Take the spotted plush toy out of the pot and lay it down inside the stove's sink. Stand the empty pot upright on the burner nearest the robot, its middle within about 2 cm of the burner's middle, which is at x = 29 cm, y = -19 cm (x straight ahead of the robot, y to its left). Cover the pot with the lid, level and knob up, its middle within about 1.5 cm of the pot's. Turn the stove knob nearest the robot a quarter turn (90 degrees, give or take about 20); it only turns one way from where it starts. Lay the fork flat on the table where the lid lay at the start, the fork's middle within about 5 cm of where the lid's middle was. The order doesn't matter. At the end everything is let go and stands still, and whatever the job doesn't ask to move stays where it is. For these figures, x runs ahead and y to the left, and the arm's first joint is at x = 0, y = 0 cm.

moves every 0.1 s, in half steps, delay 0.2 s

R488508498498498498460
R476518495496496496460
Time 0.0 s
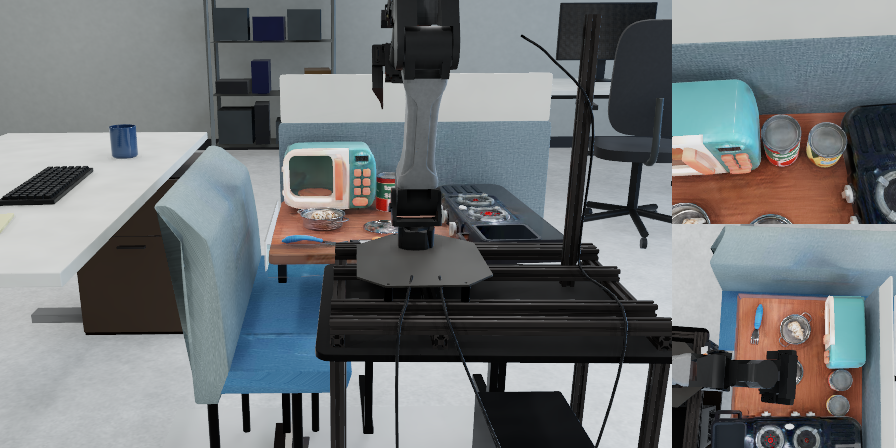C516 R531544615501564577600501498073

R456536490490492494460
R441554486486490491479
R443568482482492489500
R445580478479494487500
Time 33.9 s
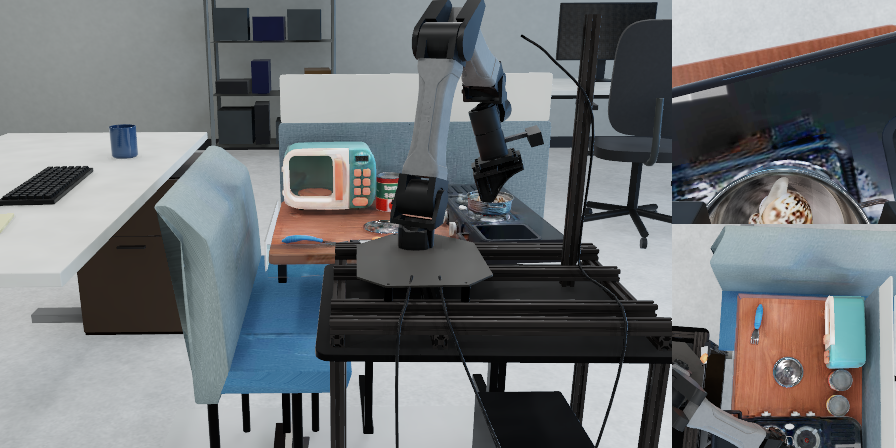C516 R577596603531595495482500402028

R495450526510498494500
R497424526510498494507
R501402528512498492500
R501416522512500492500
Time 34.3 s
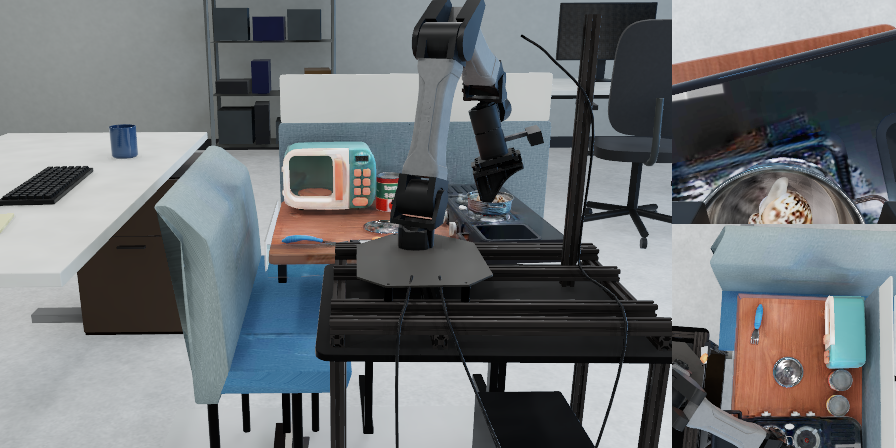C516 R576594602529595492482498402029

R501440516510500494500
R500464506504502498500
R500474504
R504476512506502496500
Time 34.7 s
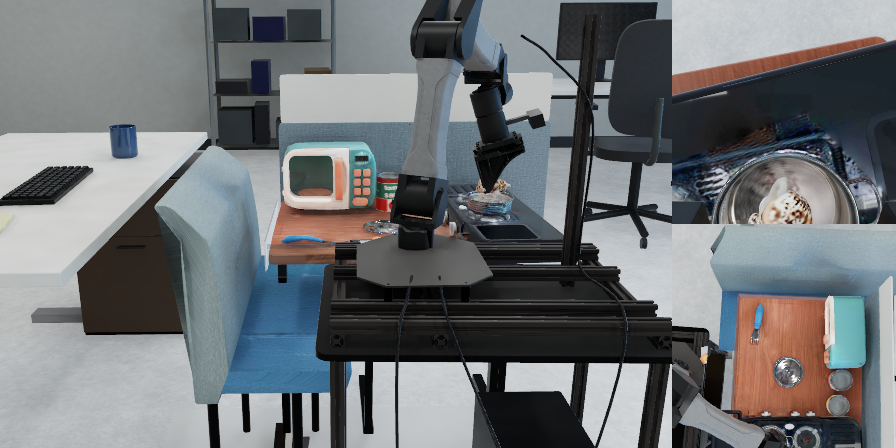C516 R576587603529595493482498402029

R503476514506502496500
R503476514506500496500
R503478514508502496500
R501480514506500496500
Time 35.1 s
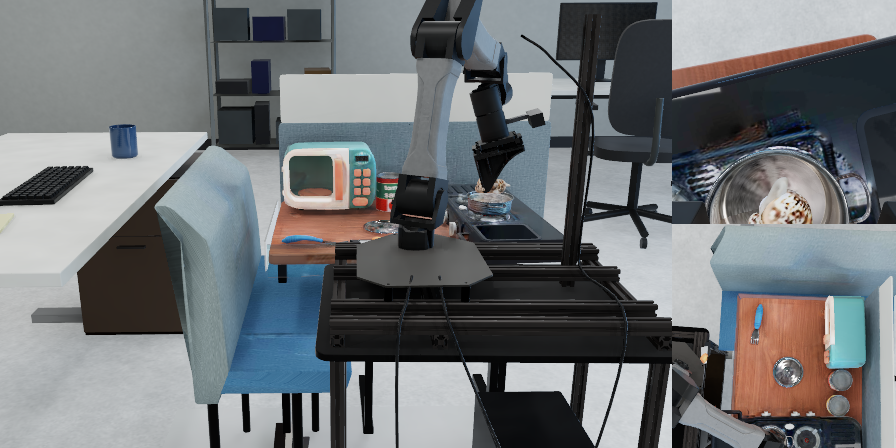C516 R576586602529595492482497402029

R500482510506502496500
R502484508506502496500
R500488504
R500490504
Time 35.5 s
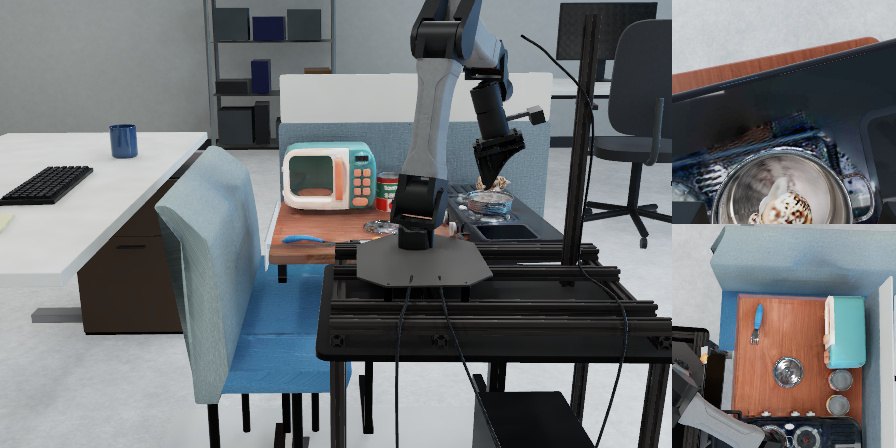C516 R577585603530595493481498402029

R500492504
R500496502
hold
hold
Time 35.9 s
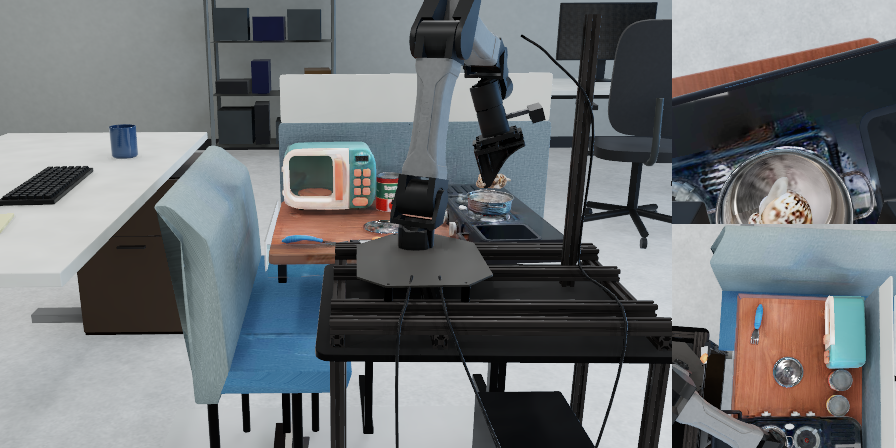C516 R577584603530595494481500402029

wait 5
R497508486496494502500
R493514474494490502500
R492514452494476504500
R493516434492464504500
R493514424492454506500
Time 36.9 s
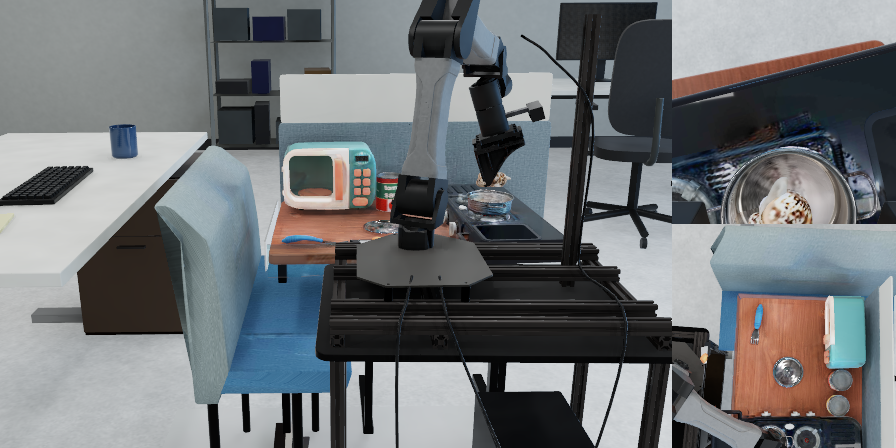C516 R576584603532595497485502401029

R497514418492450506500
R497520414490446506500
R493526414490444506500
R493532414490442508500
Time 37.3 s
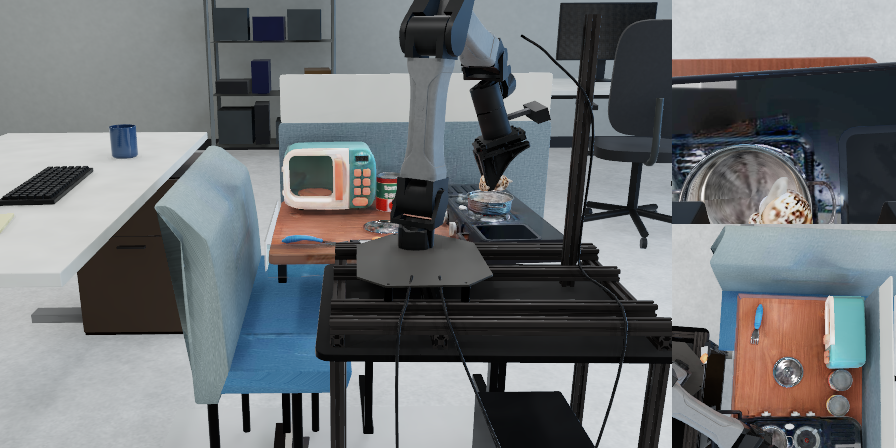C516 R576584593533594505507503400029

R491534414490442508500
R491538416490442508500
R489542418492440508500
R489552423492442508500
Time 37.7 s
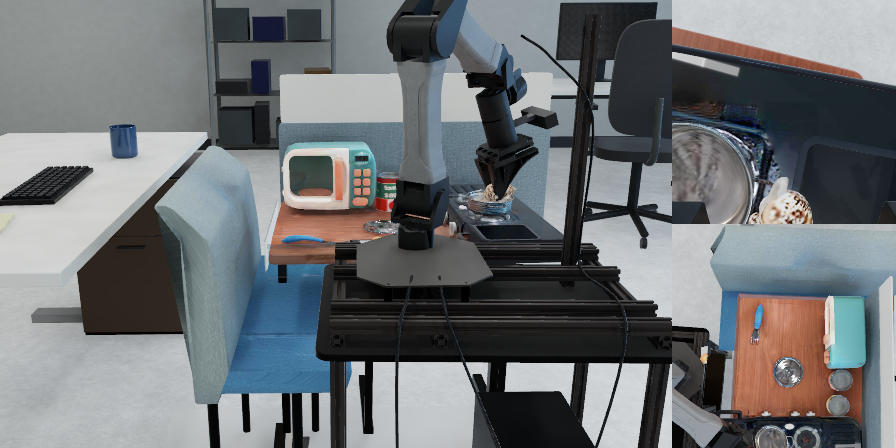C516 R577587581532594512531501405029

R489560427492446508500
R484576445492458510500
R482582459492470512500
R479580469489480514500
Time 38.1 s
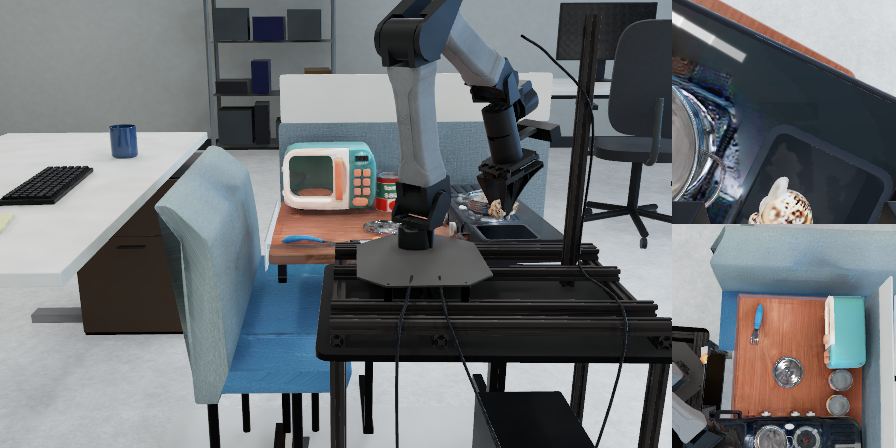C516 R577594572529594519553500415029

R479576469489488514500
R481568471489494514500
R481558473492496512500
R483550475492498512500
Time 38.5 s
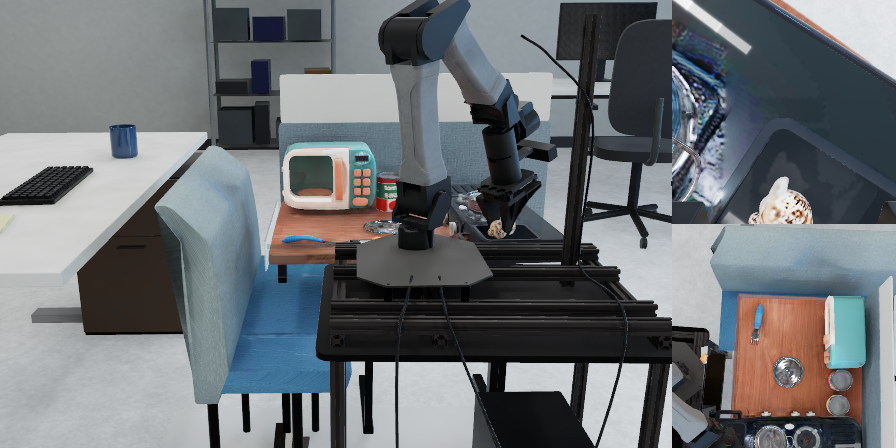C516 R576603571527594520559500419029

R491528484496498508500
R500510492498500504500
R502506492
R500508492
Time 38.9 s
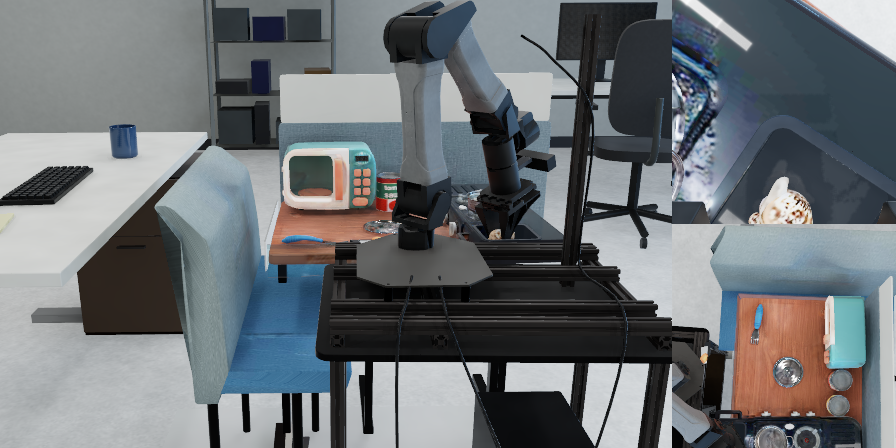C516 R576605571526594520560500420029

R500508492
R500508492
R500508492
R500508492
R500508492
R498508494
R498506496
R498504498
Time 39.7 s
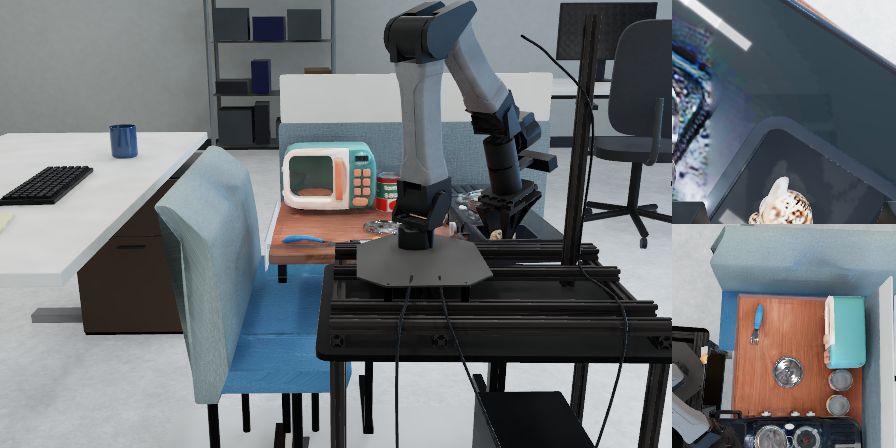C516 R577606570526595520560500420029

hold
hold
hold
R502494502502500498518
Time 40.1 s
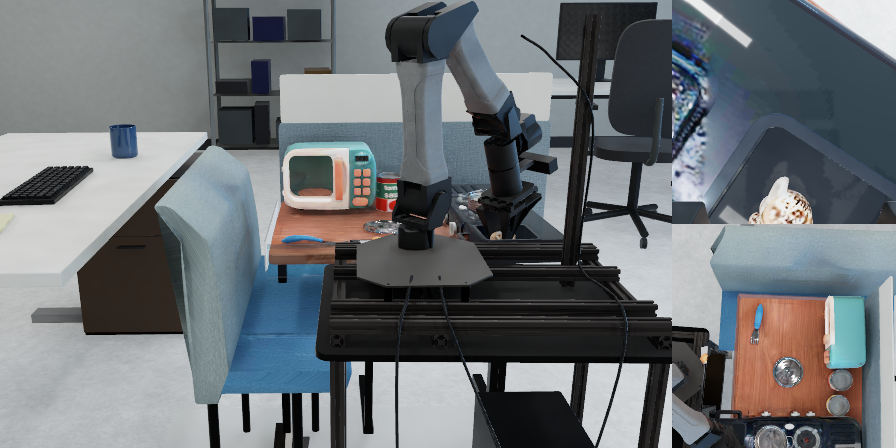C516 R576606570525595519560501420029

R504486502504500496518
R510474506506500494510
R514462511508500492500
R502438508506498492500
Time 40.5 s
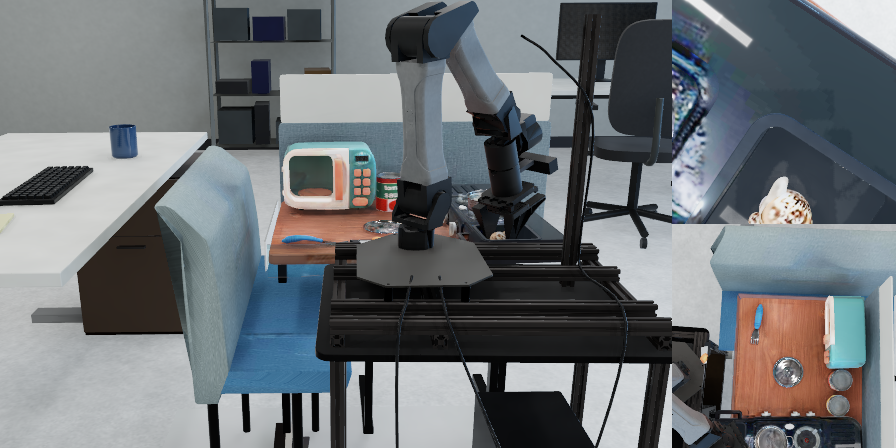C516 R577606570525595520560501420046

R490418506506496492500
R471422527506492492500
R456438548506488494500
R462464545504490496500
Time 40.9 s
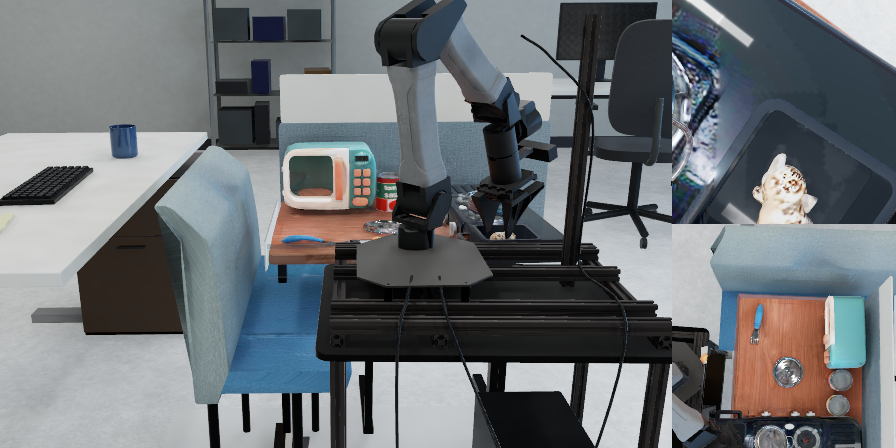C516 R574597569525594521561501421046

R456478540500494498500
R446484542496494500500
R436484551496492502500
R436484553496494502487
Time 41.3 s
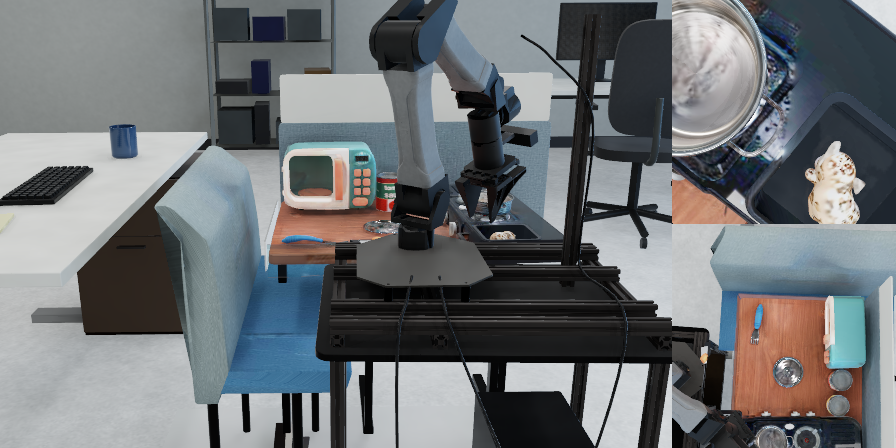C516 R565594576521595523569502428046

R436484551494496502487
R438482550494496500500
R440480554498496498500
R440478558498494498500
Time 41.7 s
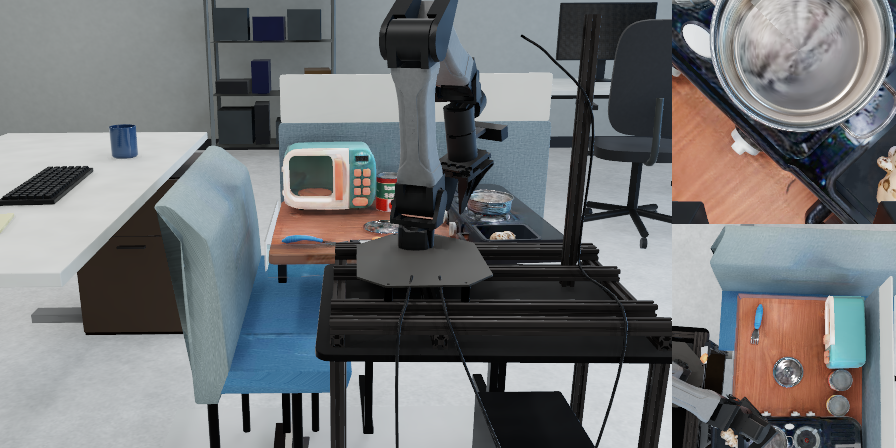C516 R553592585516596521575502434034

R438476560498494498500
R460482542
R458482540500498496500
R452482544498494498500
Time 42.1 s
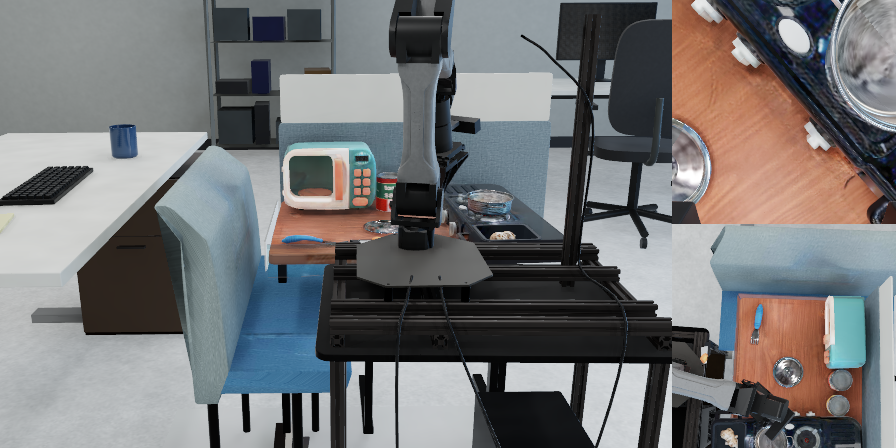C516 R543589594513597521580502440033

R438480558498490498500
R456484542
R454482540500496498500
R454482538498494498500
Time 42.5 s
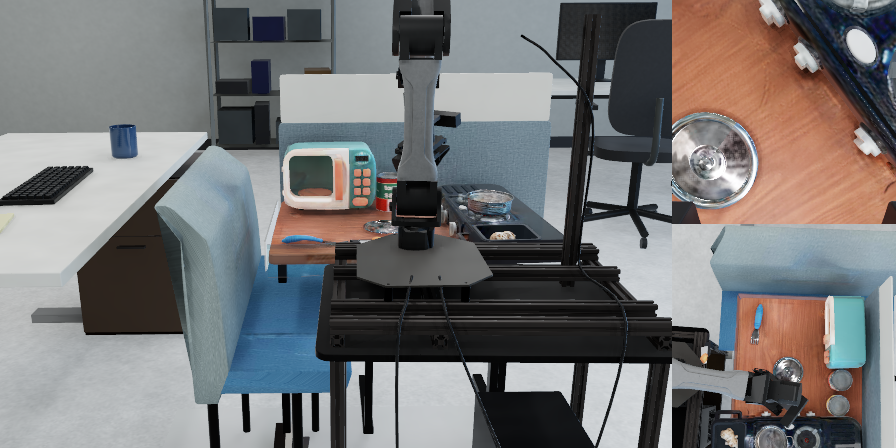C516 R535587601511597520584502445033

R448482546500492498500
R454484538500494498500
R463488531500496498500
R467490525500496498500
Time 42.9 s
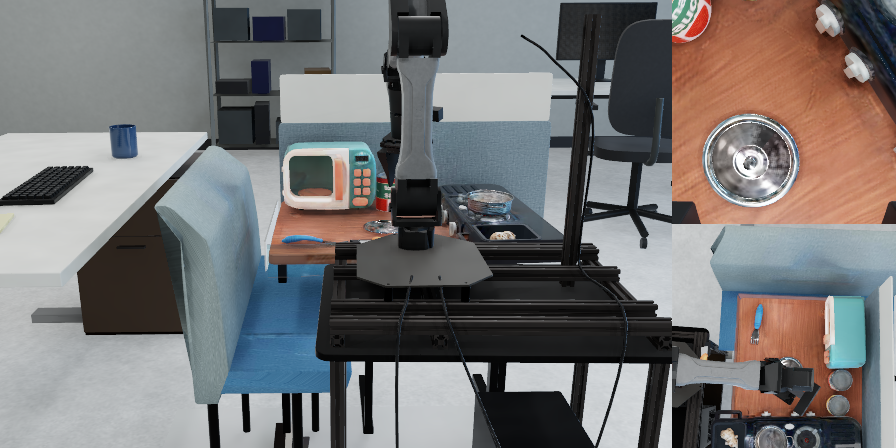C516 R528585607509598519586502450033

R471492521
R475494517500498498500
R479494513
R486502505
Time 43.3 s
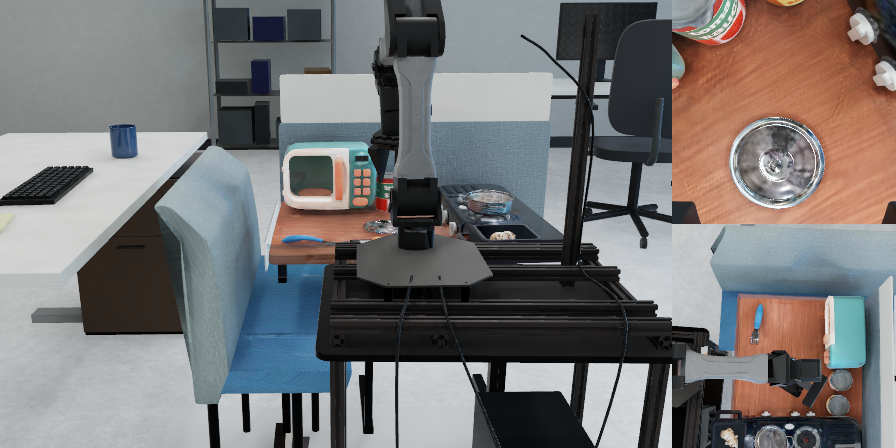C516 R524584610509598520588502452033

R488506500
R490512496
R490516494
R492516490
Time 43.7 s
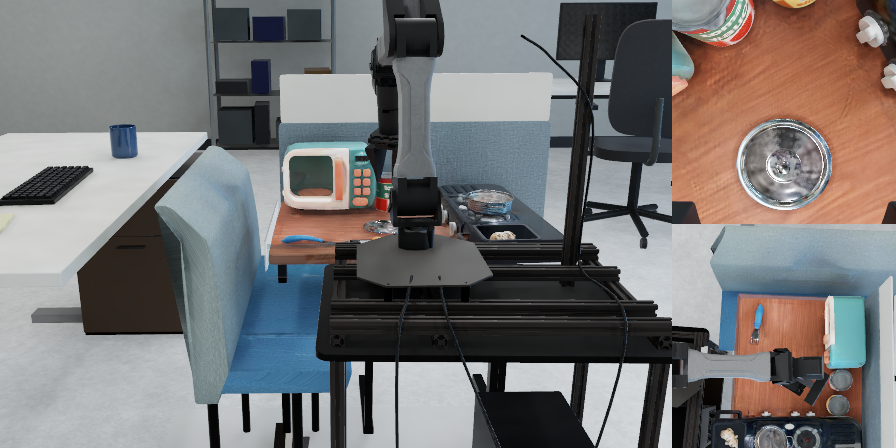C516 R524584612508598520588503452033

R493514486
R492512488
R492512488
R492512488
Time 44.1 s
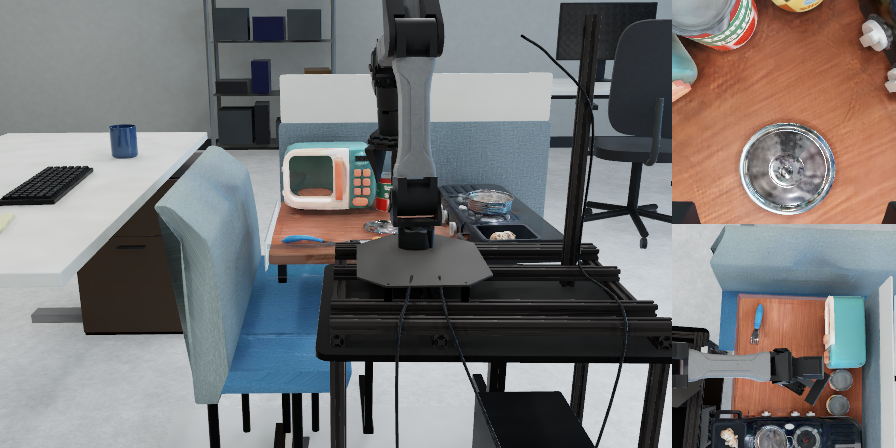C516 R524585612508597521588503452033

R494508490
R498504496
hold
hold
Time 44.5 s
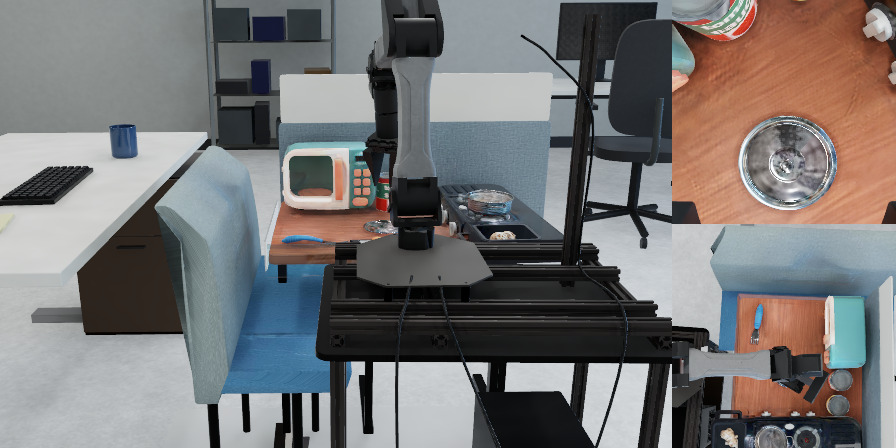C516 R522586610509598520588502452033

hold
hold
R506518500496500500500
R510538502
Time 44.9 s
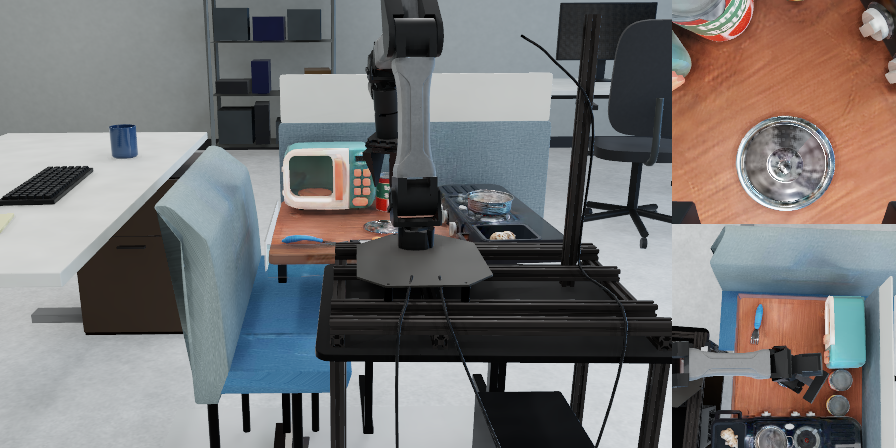C516 R523586610510598519587501452033

R512564504494500500500
R514582503492500500500
R512568498494500500500
R514560499
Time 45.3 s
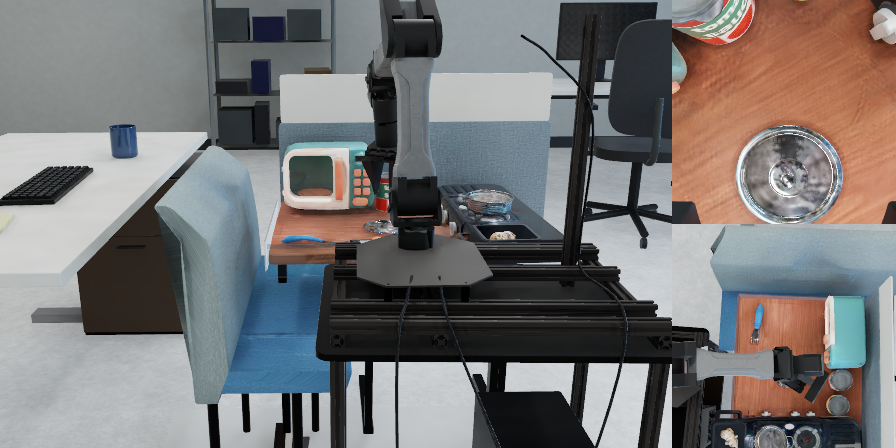C516 R522595612510598520587501452033

R516552505
R518550507
R518546499
R516532497
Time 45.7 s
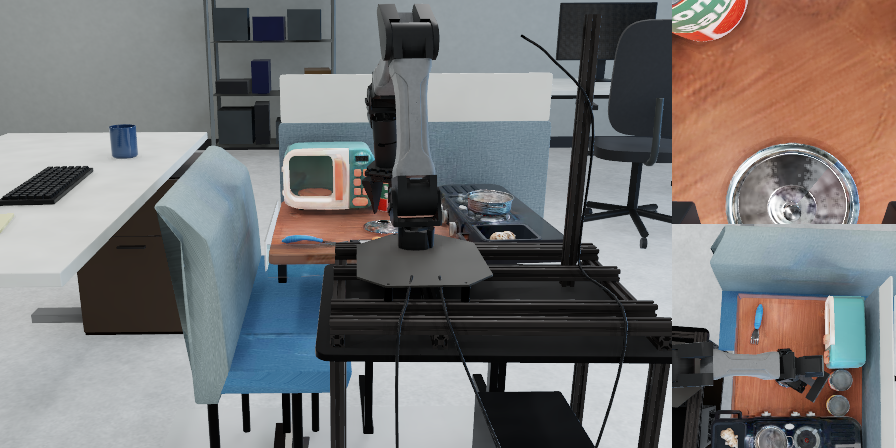C516 R523604613510598519587501451033

R514524501
R514522503
R516522503
R516520499
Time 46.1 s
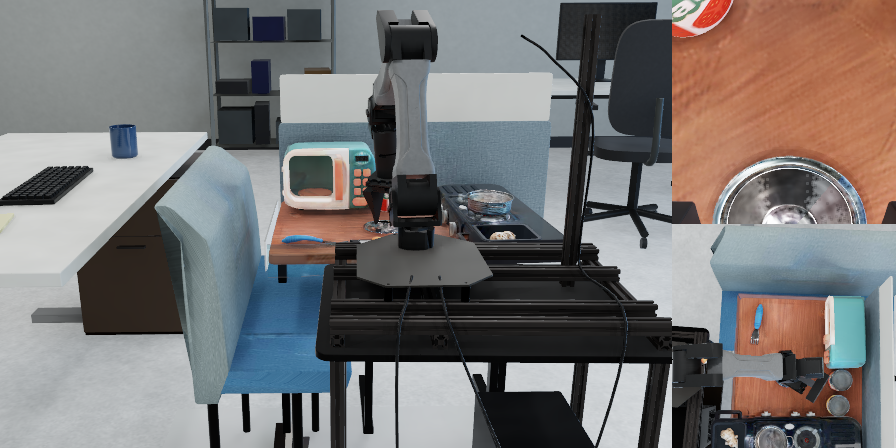C516 R523609614510598519587500452033

R510510500498498500500
R504502502500496500500
R506502500
R506504500
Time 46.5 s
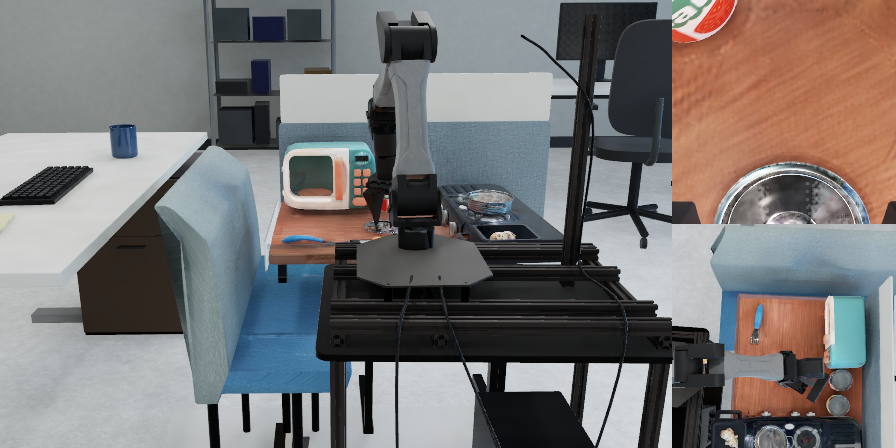C516 R523609614510598519588501452033

R506504500
R508504500
R508504500
R508504500
R504504500
R504504500
R504502500500500500468
R504504500500500500468
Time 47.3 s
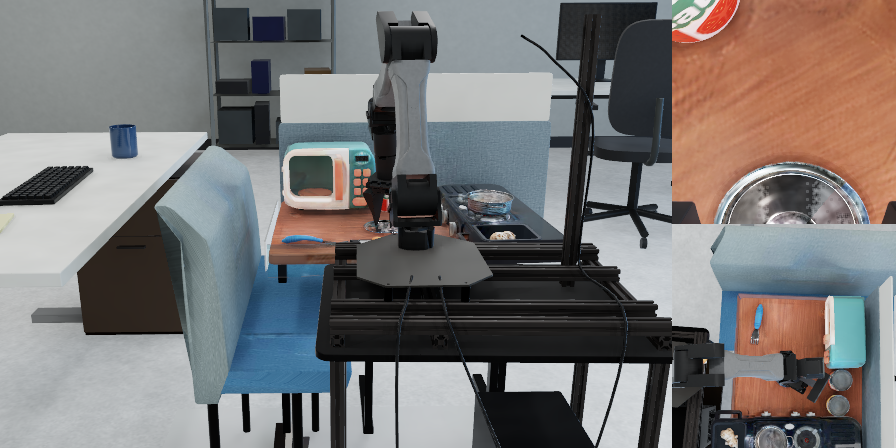C516 R523609614510598520588501452033

R502504498500500502483
R502504496498500502491
R502504496498500502491
R502504496498500502491
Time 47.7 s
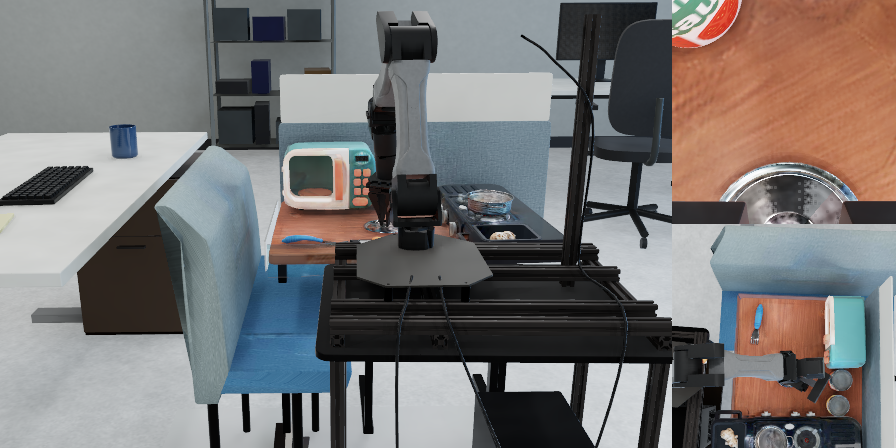C516 R524609615511597521588500453011

R502504496
R502504496
R502504496
R502504496
R502504496
R502504496
R502504496
R502504496
R502476506502500502491
R501448518508500502491
R501408518508500502491
R499368524514500503491
R512340539522500501491
R528334541526500501491
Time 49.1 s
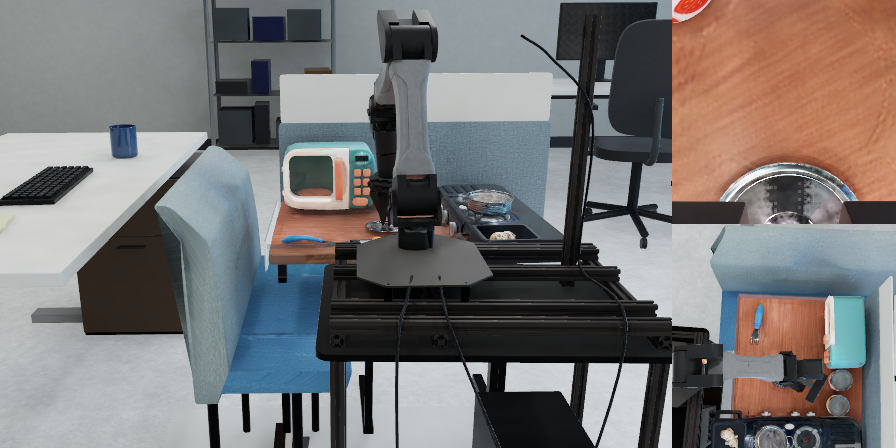C516 R524604610511599513588496453011

R555378524520496501491
R570422507514492501491
R574452491508488500491
R575458489508484498491
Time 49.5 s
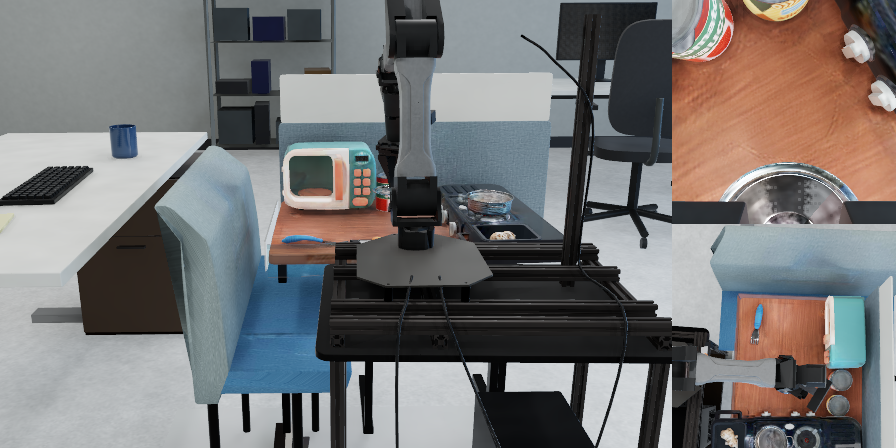C516 R532587612511598518587500451011

R577458489510480498491
R579462485508480498491
R555468488506482498491
R554470492506482498491
